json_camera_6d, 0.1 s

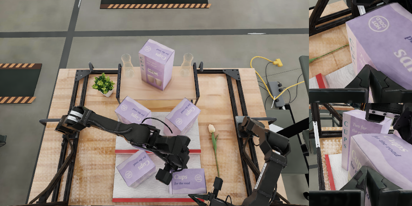R 136 338 720, -88 -24 41, 36 -89 26, 0. L 115 248 761, 66 61 43, -49 79 -38, 0. Camera 1023, -1 -42 -91
{"right": {"position": [0.136, 0.338, 0.720], "rotation": [-0.299, -0.381, -0.875, 0.364, -0.893, 0.264], "gripper": 0.000}, "left": {"position": [0.115, 0.248, 0.761], "rotation": [0.571, -0.037, -0.820, -0.488, 0.788, -0.375], "gripper": 0.000}}

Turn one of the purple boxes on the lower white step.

{"right": {"position": [0.134, 0.340, 0.718], "rotation": [-0.298, -0.375, -0.878, 0.371, -0.893, 0.255], "gripper": 0.000}, "left": {"position": [0.115, 0.256, 0.755], "rotation": [0.560, -0.037, -0.828, -0.500, 0.782, -0.373], "gripper": 0.000}}
